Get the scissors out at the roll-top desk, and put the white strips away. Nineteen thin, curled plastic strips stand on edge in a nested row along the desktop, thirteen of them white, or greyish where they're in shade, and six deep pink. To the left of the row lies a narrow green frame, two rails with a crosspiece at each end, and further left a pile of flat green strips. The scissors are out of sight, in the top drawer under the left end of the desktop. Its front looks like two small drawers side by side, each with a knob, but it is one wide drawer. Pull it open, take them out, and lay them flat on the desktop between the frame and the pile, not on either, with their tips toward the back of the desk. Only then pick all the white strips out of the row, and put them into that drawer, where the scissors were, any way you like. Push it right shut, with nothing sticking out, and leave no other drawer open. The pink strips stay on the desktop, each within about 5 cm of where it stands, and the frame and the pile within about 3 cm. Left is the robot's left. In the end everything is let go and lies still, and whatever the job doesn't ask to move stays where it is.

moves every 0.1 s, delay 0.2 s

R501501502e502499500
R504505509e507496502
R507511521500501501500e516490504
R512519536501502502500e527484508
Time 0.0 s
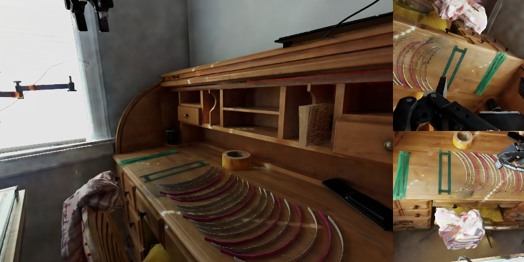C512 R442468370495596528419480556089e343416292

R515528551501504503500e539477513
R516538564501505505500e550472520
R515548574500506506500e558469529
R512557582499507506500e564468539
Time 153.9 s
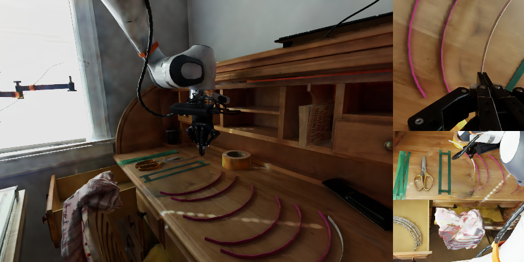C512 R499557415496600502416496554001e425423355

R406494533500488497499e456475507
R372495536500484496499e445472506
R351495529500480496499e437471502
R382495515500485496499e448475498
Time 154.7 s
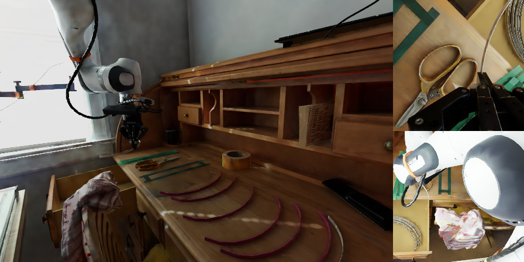C512 R428558444496600499402497520001e401413364

R459494480502495497499e474486483
R486493483502499497499
R501494486502502498499
R503495488502502498499
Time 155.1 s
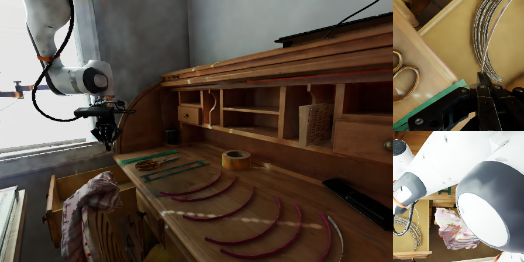C512 R405559442498600498400498508001e392410363

R502496489502502498499
R501497489502502498499
R500497489
R499497492
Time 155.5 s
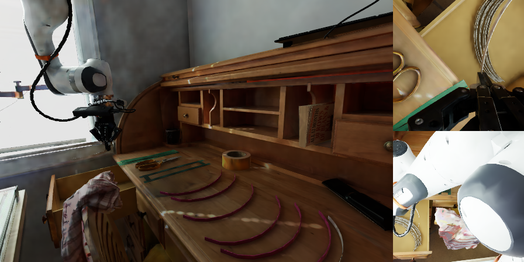C512 R405558441499600499400499508001e391409362

R498497496
R498498499
hold
R500501502
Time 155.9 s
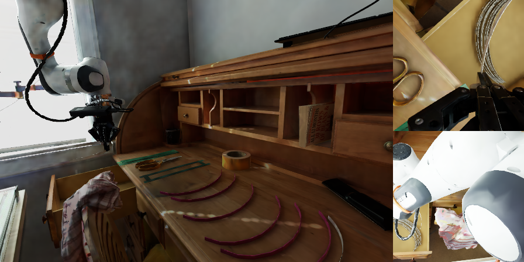C512 R405557438500600500400500509001e390408360

R501502502
R501502502
R501502502
R500502502
R500502502
R500502502
R500502502
R500502502
R500502502
R500502502
R500502502
R500501502
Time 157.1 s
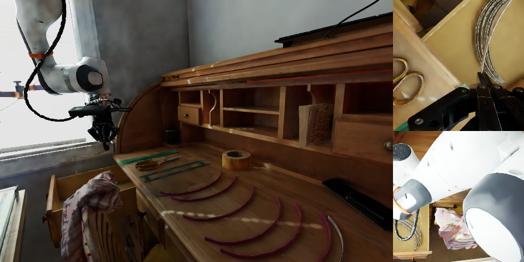C512 R405557438500600500400500510001e389408360

hold
hold
hold
hold
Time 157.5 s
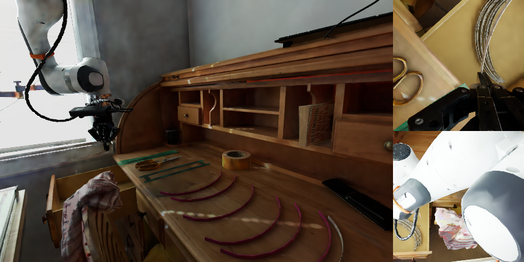C512 R405557439500600500400500510001e390408361

hold
R494513498500499500499
R487526497500497500499
R481539495500497500499
R482536495
R486540494500498500499
R491542496500498500499
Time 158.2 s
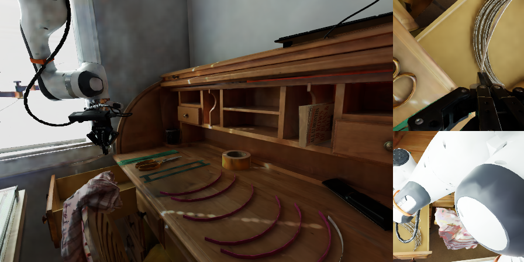C512 R402563438500600500400500506001e392411364

R494546497500497500499
R495538498
R497540501
R499542503
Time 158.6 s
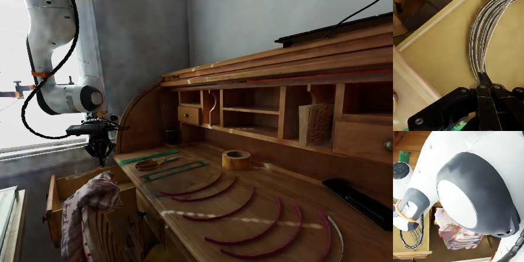C512 R399575436499600500400499503001e395416373

R500547504
R500539504
R500542504
R501543505
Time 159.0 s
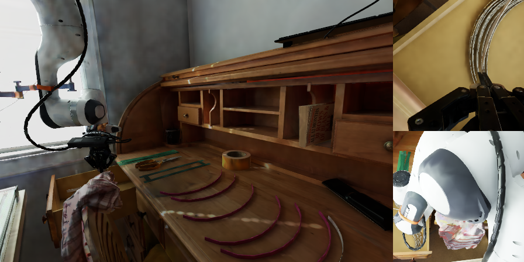C512 R399588436499600499400499502001e397425383

R501547505
R501539504
R500542504
R501544504
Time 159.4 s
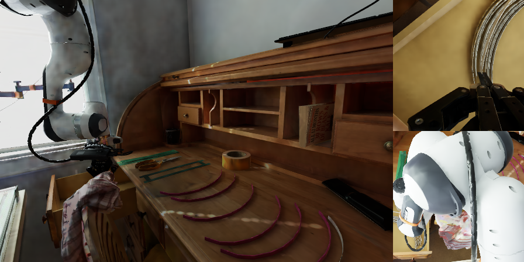C512 R399598436499600499400499502001e397433390

R501547505
R501539505
R501529505
R501519505
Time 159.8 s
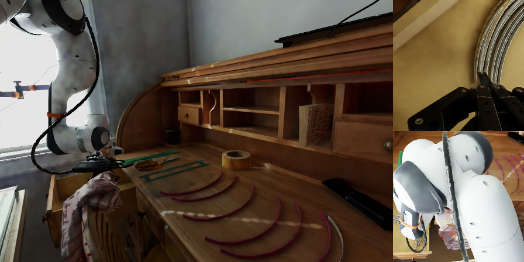C512 R398610436499600499400499502001e397443397

R502509505
R501504505
R501502504
R501503503
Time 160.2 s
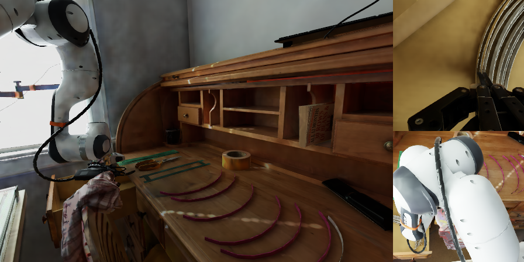C512 R398616436498600499400498502001e397449400

R501503502501501498516
R501502502501501499516
R500502501500500499515
R499501501500500500506
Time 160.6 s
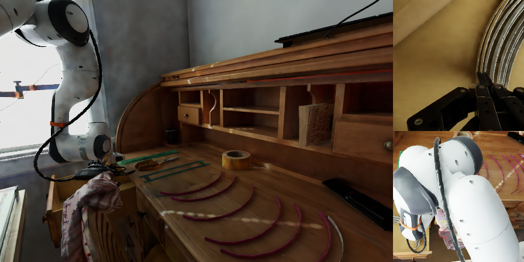C512 R399616437499600500400499502008e397450400

R500478500500501500500
R501455500500503500500
R501434500500504500500
R500417495499505500500
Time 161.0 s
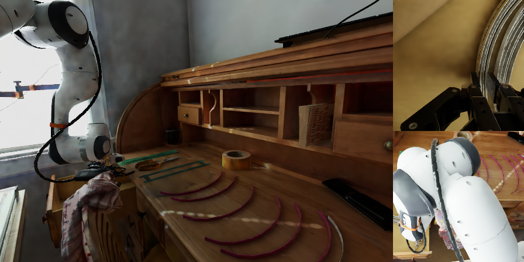C512 R399617437500600500400500503018e396449400

R498430489498504500500
R498426484497505501500
R497425480497505501500
R500420481497506502500
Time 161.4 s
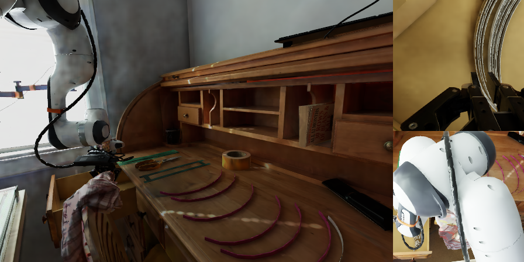C512 R399599442501600503400501507018e395435392

R505415482497506501500
R519417486497506501500
R532423489497504501500
R527445486497502501500
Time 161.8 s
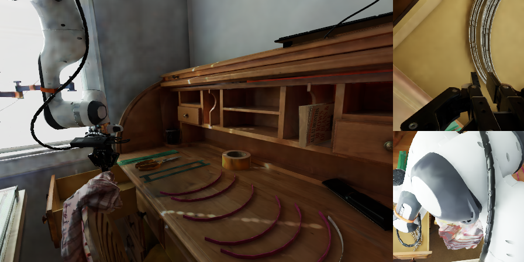C512 R400583443501600503401500514018e395424382

R516466483497500501500
R503483482496499502500
R494492482496498502500
R493494483496498502500
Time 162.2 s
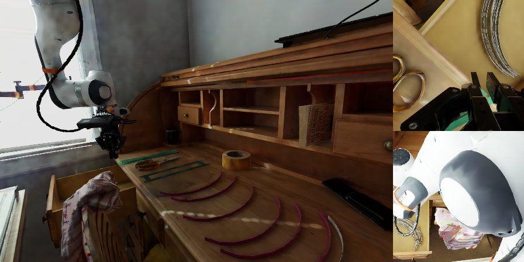C512 R409568444502600503402501518018e395415371

R495494484497498502500
R498493487498498501500
R501492491
R502493494
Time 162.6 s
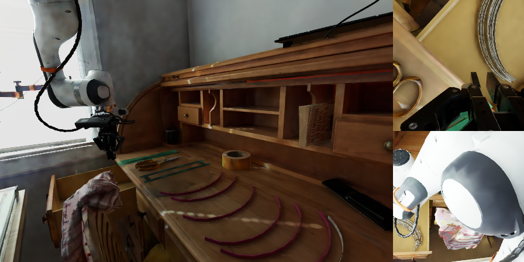C512 R407568442500600501401500517018e395414370

R501496498
hold
R499501501
R499502502
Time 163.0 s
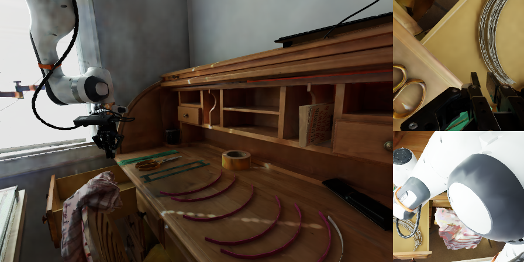C512 R408566439500600500401500516018e394413367

R500502502
R500502502
R500502502
R500502502
R500502502
R500502502
R500502502
R500502502
R500502502
R500502502
R500502502
R500502503
R500501503
R500501503
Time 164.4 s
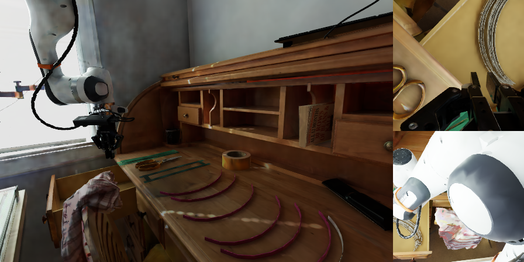C512 R407566439500600500401500516018e394413367

R500500502
hold
hold
R506500501500501500500e502501500
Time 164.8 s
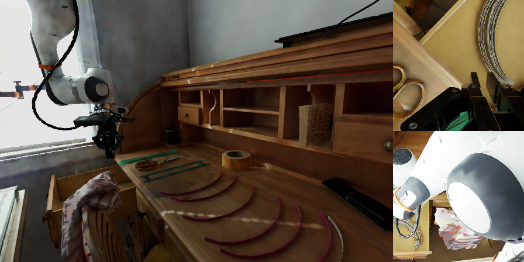C512 R407566440500600500401500516018e395413368

R524500503500504500500e509503501
R553500504501507501500e520507501
R588501501501511501500e533512500
R624503492500514501500e547517497
R653504477499516501500e559523493
R616505479499512502500e547519494
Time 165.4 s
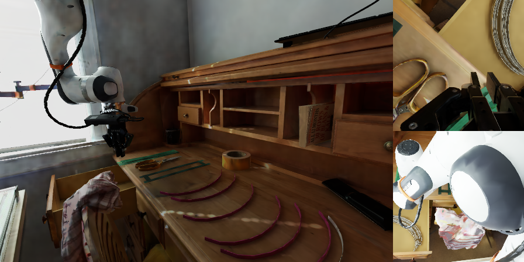C512 R422565442501600502403500524018e399414367

R626506464500513502500e552523488
R637507444500515502500e556526480
R605505454500511502500e543521484
R626504427500513502500e550525473
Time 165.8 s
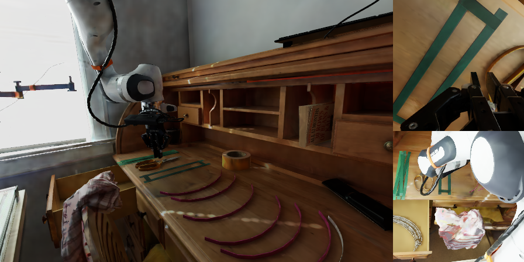C512 R463566433502600503408500540018e414420364

R635505399501516502500e554530462
R602503420501512502500e541524469
R611504391501513501500e544528457
R569504427501508502500e530521471
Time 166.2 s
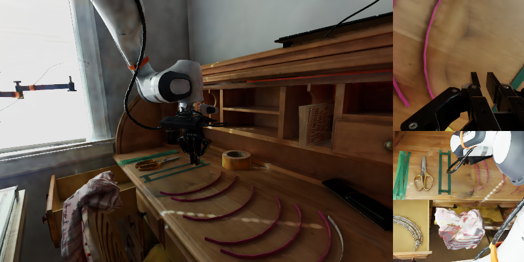C512 R501566410502600503416500555018e427426356

R578503400501510502500e532525461
R581502372502513501500e532528450
R563501396501510501500e525523459
R561501376502510500500e524526451
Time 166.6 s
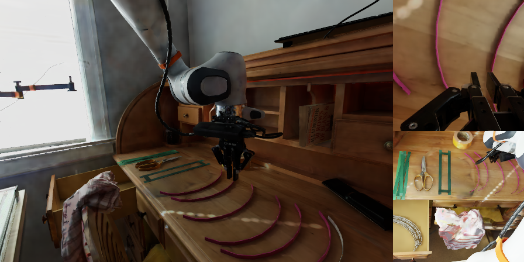C512 R530567376503600503426500567018e438433343

R550502374502510500500e520526450
R542501373502510500500e517527450
R532500386502508500500e513524454
R521500419502505501500e509519466
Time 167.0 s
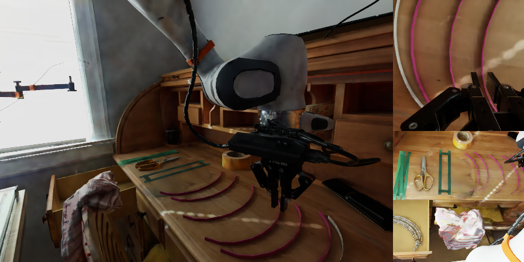C512 R547568337505600503435501576018e444439330

R512500459e506513482
R507499489
R504499504
R502498506
